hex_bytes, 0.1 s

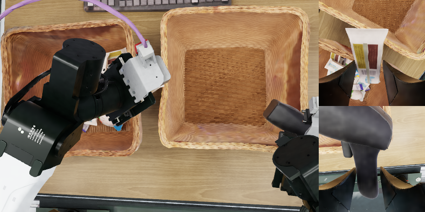R 179 619 -84, 3 92 40, 100 0 -10, 40. L -111 615 50, 55 79 28, 47 -1 -88, 45. Camera 855, -11 99 3, 99 11 0

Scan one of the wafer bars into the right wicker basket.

800800800800800800FFF8B992086D87783F78782F
